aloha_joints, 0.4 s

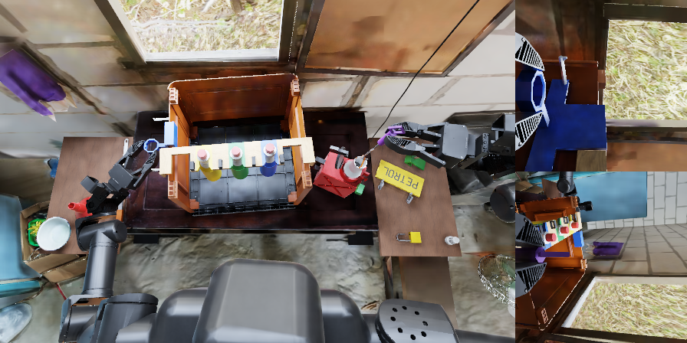R joints -53 -99 59 -106 -85 -8 66, 407 -297 455, 26 95 -14, 96 -27 -2, 16. L joints 9 37 5 -81 46 -23 -53, 469 345 212, 75 -64 16, -65 -76 0, 45. Camera 150 -1 1049, 28 1 -96, 0 -100 -1
[0.151, 0.642, 0.088, -1.412, 0.803, -0.409, -0.917, 0.48, -0.925, -1.725, 1.038, -1.850, -1.490, -0.145, 1.149, 0.17]

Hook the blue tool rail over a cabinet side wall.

[0.152, 0.643, 0.087, -1.408, 0.794, -0.408, -0.917, 0.68, -0.925, -1.852, 1.031, -2.037, -1.537, -0.078, 1.093, 0.00]
